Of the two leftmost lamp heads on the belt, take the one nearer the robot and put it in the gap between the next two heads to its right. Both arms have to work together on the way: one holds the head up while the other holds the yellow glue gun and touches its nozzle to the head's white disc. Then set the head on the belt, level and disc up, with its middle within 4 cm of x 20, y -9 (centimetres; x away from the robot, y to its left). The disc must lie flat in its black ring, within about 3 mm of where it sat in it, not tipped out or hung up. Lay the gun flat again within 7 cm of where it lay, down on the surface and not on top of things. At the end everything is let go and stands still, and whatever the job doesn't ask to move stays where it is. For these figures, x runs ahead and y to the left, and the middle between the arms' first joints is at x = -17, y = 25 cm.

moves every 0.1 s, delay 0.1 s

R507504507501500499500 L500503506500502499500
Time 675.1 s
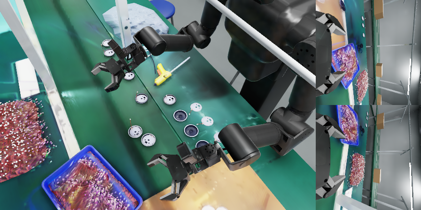C554 R430685409422527443440498580107e545683486 L487688309411529466464501593106e612684362

R513508513 L500506512500504498500
R520513520502499498500e512496533 L499511519500506498500e513496487
R524515524502498497500e513494540 L499513523500508497500e515495483
R525515526503498497500 L500516524499509496500
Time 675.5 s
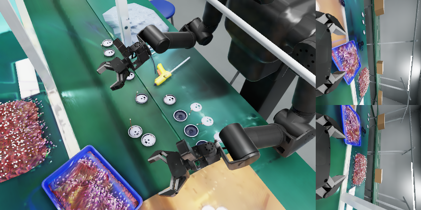C554 R437689416424530442439498579107e550682493 L486691315409531473472502596106e615683360

R525515525503499497494 L499515526500508496500
R525515525503499497494 L500516527500508496500
R525516525502498497495e520488533 L500515527500509496500e508496489
R516510517e509489527 L500509516500506498500e506496489
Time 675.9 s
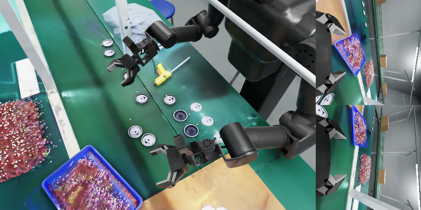C554 R447695425427535442437499578101e558679503 L486697326408536484484502599106e618682357

R515510518503499499500 L499510516499506498500
R521511520502499498500 L499513523500507497500
R525515525502499497500 L499515527500508496500
R516510516 L500509516499505498500
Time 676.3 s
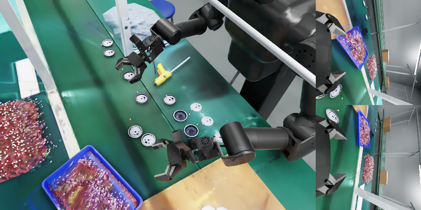C554 R455699433428538442436499577101e564675512 L486702334408540493493503600106e619681354

R516510516502499498495 L500510515499506498500
R521511520502498498495e517484520 L499513521500508497500
R525515526503499497500e521480523 L499515525500508496500
R516510517502499498500 L499509516500505497500
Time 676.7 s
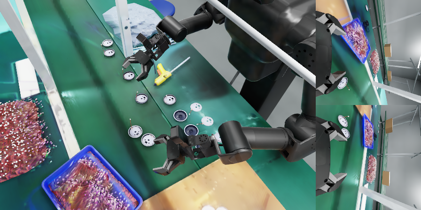C554 R462704440430542442435498576097e572670518 L486706342410543501503503600106e619681353

R517509516502499498500 L500510516500506497500
R521511520502499498500 L499512521499508497500
R525516525502498497500 L499515525499508497500
R516510517 L499509516500505498500
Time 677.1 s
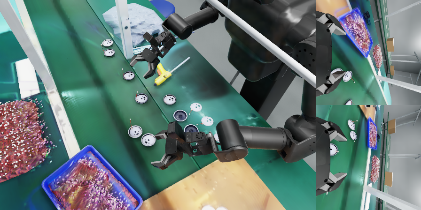C554 R470707447433544440433499574097e578664523 L486711351412547510513503599106e618681352

R516512518503500497494 L500509516500506498500
R521512521502499497494 L499512521499508497500
R525515525502499497500 L499515525499508496500
R516512518502500498500 L499509515500505498500
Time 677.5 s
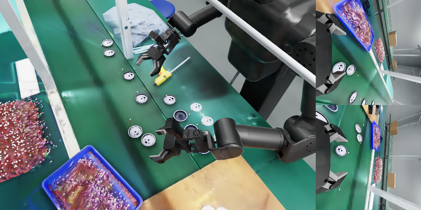C554 R478712454435548441432499573091e584658527 L485715359415550518522503597106e617681351

R516512518502500498500 L499509516500505498500
R520512521502499498500 L499512522500508497500
R526518527503499496500 L499514527500509496500
R517511518502499497500 L499509515499505498500
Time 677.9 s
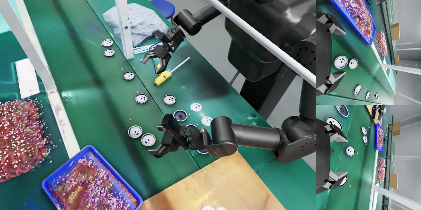C554 R486716462438551441431500572091e590652529 L485720367420553526532501595106e614681351

R515510517502500498495 L499508514499505499500
R516509517502500499495 L499509515500506498500
R518513519502500497500e505484508 L500509516500505498500
R515510515502499498500e501486509 L499507513500504498500
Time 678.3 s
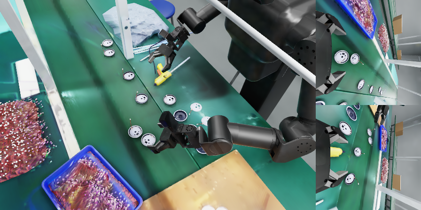C554 R492720468439554442431500572087e593647530 L485723373423555531538501592106e612680350

R512508512 L499506511500504498500
R507505508 L499503505
R506504507501500498500 L500502504
R506504507 L500503505500502499500
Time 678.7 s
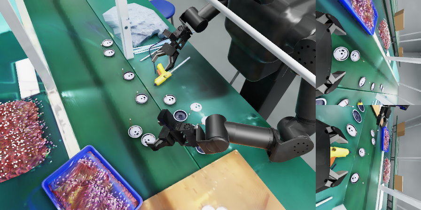C554 R495722471441556442430500571087e594644532 L485725376425556534541500591106e610681351

R506504506 L500504505
R506504506 L499503504
R506504506501499499500 L499502504499501500500
R506504506e499494504 L499502504499502500500
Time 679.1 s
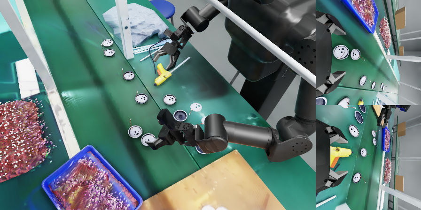C554 R497723473441556442430500571087e595643532 L485726378426557535543500590106e609681351

R504503505 L500502503
R502502503
R501501502
hold
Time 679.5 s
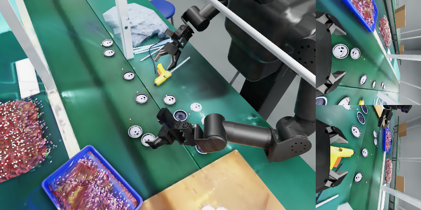C554 R498724474442557442429500571087e594642533 L485726379426557536544500590106e608681351

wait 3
R499504494500500500494 L497506500500500500494
R497508487500500500494 L493512500500500500494
R494514479500499500489 L491519501500500499489
R492517477500498500489 L491521501500500500489
R493515479500498500489 L492519501500500500489
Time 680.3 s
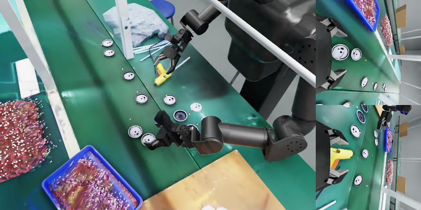C554 R497729468443557441429500570075e592647532 L482733379426557536544500590095e606681352

R495509486500499500490 L495513501500500499492
R497510491500500500489 L496509501501500500489
R498511493500500500490 L497509500501500500492
R498510493499500500494 L499510500500500500495e495498496
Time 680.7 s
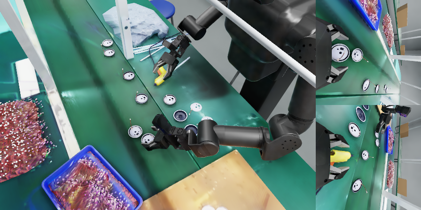C554 R495734464444558441428500569061e589652530 L481739379427557536544499590082e603681354

R497508494 L498506500e495498495
R499505496 L499504499
R499504497 L499504500
R500506498 L499505501
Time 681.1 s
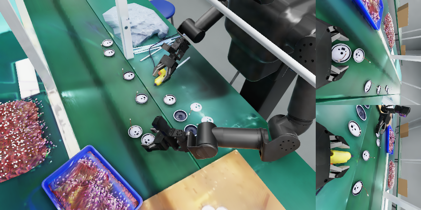C554 R495736463443557441428501569059e588654529 L480741379426557536544500590081e602681353

R500507497 L499506501
R500505497 L499503500
R499503498 L499502500
R500503498 L499502500e497498495
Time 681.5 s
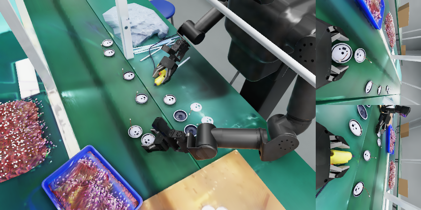C554 R495738463443557441428501569059e587655528 L480743379426557536544500590081e601681353

R500502498500500501494 L499501500500500500494e497498495
R500501498500500501494 L500500499500500500494
R500500498500500500489 L500499500500500500489
R500500498500500500489 L500500500500500500489
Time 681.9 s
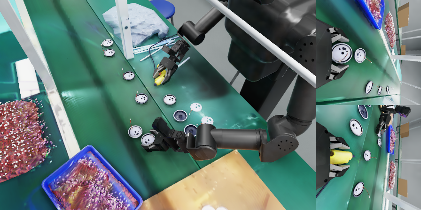C554 R495739463443557441428500569052e587655528 L480743379426557536544500590074e601680352

R499499498500500500489 L500500500500500500489
R499499498500500500489 L499499500500500500489
R499499499500500500489 L499499500500500500489
R500500499500500500489 L500500500500500500494
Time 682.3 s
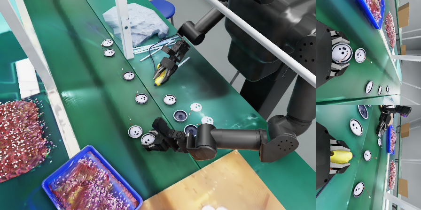C554 R495739463443557441428500569041e587656527 L480743379427557536544500590066e601680352

R500500499500500500494 L500500500500500500494
R500499499500500500494 L500500500500500500494
R500500500500500500494 L500500500500500500504
R500500500500500500504
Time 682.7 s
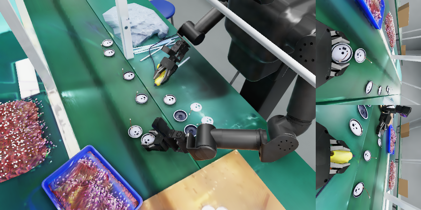C554 R495739462443557441428500569041e587655528 L480743379427557536544500590066e601680352

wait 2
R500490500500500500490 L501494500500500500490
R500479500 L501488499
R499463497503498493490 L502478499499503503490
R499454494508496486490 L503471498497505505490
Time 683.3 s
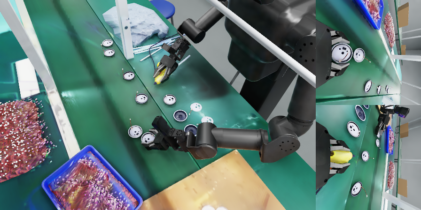C554 R495732462447562442428504569035e586654530 L481738379426556537546501589066e602680350

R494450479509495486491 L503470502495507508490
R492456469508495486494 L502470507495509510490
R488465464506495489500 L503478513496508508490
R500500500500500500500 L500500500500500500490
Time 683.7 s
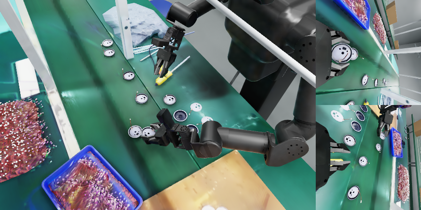C554 R495717452467579448426513566027e577654533 L481727381424550542554513583066e605678346

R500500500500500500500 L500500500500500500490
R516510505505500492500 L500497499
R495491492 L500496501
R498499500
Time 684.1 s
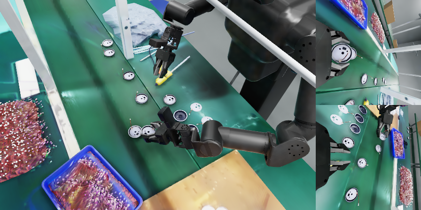C554 R495717452467579449426512566027e573657532 L481727381424550542554512583066e606678346

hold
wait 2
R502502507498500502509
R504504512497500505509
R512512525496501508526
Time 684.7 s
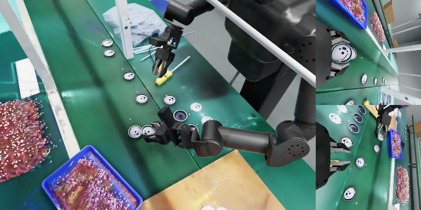C554 R494717454463576446425510566034e577654533 L481727381424550542554513583066e606678346

R514514528495501510522
R516516524498501504513
R513512519498501503523
R508507516497501506521
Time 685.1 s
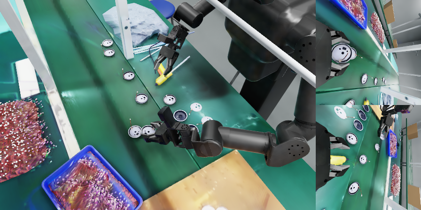C554 R497720462453567442425505565061e587644536 L481727381424550542554513583066e606678346

R510510517497501504514
R508508513497501503500
R506507512499501503500
R505505507
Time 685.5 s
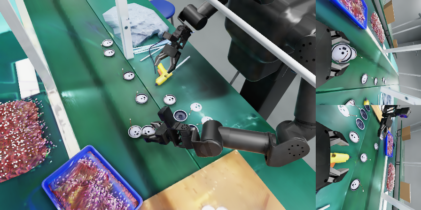C554 R499722467449561440425502566075e592642535 L481727381424550542554513583066e606678346

R505504505499501501510
R504503506498501502510
R505505508499501502507
R505505508499500502500
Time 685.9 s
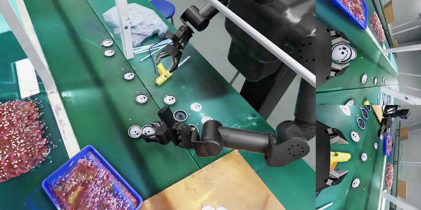C554 R500723469446558439425500567084e594641534 L481727381424550542554513583066e606678346

R505504507
R503504505
R501501502
hold
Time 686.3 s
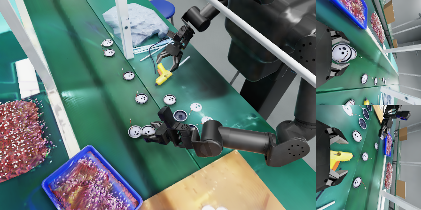C554 R501724470446558439425500566084e594642533 L481727381424550542554513583066e606678346

hold
R498505497499501501494
R495509492499501501494
R491516487500500500489
R490518486500500500489
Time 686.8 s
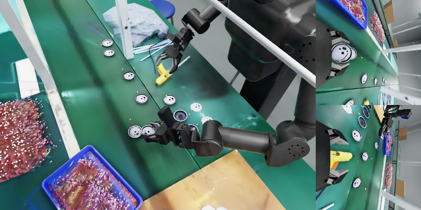C554 R500727468445557439426500567077e593645532 L481727381424550542554513583066e606678346

R491517487500500500489
R494511491500500500492
R496510494500500500489
R497511496500500500491
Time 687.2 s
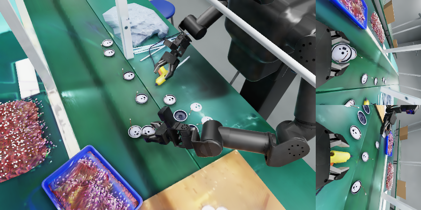C554 R497733464445557439426500567063e590651530 L481727381424550542554513583066e606678346

R498510496500500500495
R498508497
R499507498
R499507499
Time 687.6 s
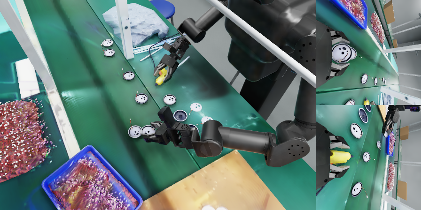C554 R496736463445557439425500567059e588654529 L481727381424550542554513583066e606678346

R500507499
R500506499
R500505499
R500503499500500500494
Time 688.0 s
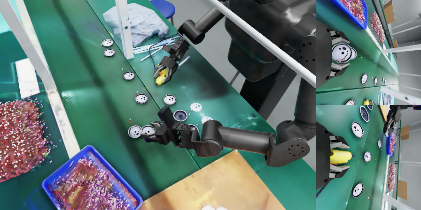C554 R496738463445557439426500567059e588655528 L481727381424550542554513583066e606678346

R501501499500500500494
R501500500499500500489
R501500500499500500489
R501501500500500499489
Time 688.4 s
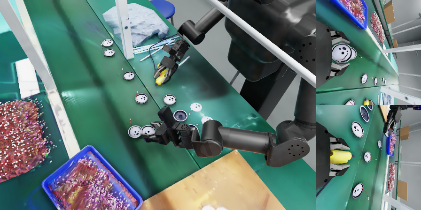C554 R496739463445557439425500567046e588655528 L481727381424550542554513583066e606678346

R500500500500500500489
R500499499500500500489
R500499499500500500489
R500500500500500500494
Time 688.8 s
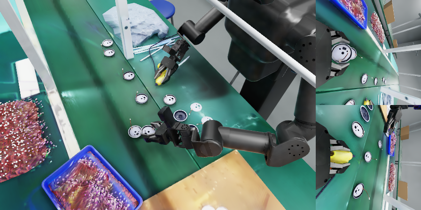C554 R496739463445557439425500567041e588655528 L481727381424550542554513583066e606678346

R500500500500500500494
R500500500500500500494
R500500500500500500504
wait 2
R500497500500500500490
R500495500
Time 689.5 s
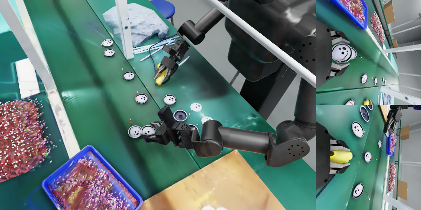C554 R496739463445557439425500567041e588655528 L481727381424550542554513583066e606678346

R500490500
R499486501
R499490501
R499496502
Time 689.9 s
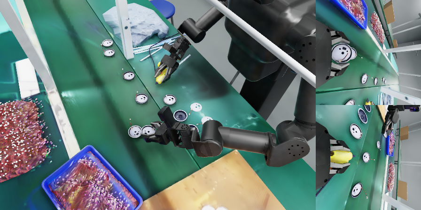C554 R496735462445557439425500567041e589653529 L481727381424550542554513583066e606678346

R499499502
R498499501
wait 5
R500489500 L500499503
R500479500 L499499506
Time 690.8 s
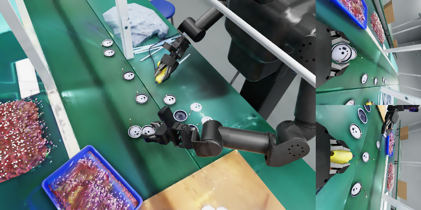C554 R496733463445557439426500567041e588651530 L482726381424550542554513583066e606678346

R500471497503499495490 L499498511
R500468495506498490490 L499497514500501501490
R498464492506497491490 L499496514
R496469485506497491490 L498497514498502503490
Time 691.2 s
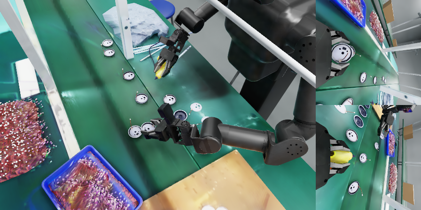C554 R496721461454567442425505566041e585649534 L481726386424550542555513583066e605679347

R494473477506497490490 L498496515497504505490
R490472473505497493490 L499497514498504504490
R488477470505497493490 L498498511498504504490
R487483466506497491490 L498497513497504505490
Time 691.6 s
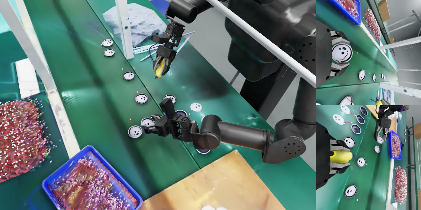C554 R496714453468580448424512564041e572657531 L481724391423546545558520579066e605679348

R485483464505497493490 L498497512497504505490
R484482462503497493490 L498497513497504505490
R486486461504498491490 L498497512497504505490
R486489467507498488490e409492483 L498497513498504504490
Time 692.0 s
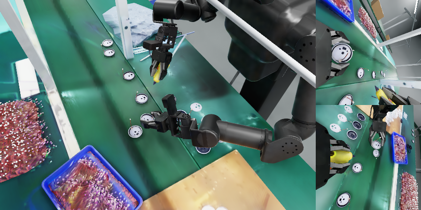C554 R493709440479585452423516562041e549669520 L481723397423542548561528574066e604679348

R484489462509497486490e399477485 L498497512497504504490
R480489459510497484490e394466481 L498497512497504505490
R479493464512498485490e404462476 L498497512497504505490
R481499482510500491490e439470484 L498499507498502503490
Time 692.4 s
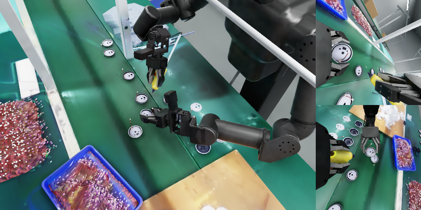C554 R490706425498591459425526561041e524664515 L480721401423539550563535569066e603679349

R485505489506499497490 L498498507499502503490
R493509487503499497490 L498498508498503503490
R494508484502499497490 L498498508498503503490
R495507487501499497490e485492489 L498498507499502503490
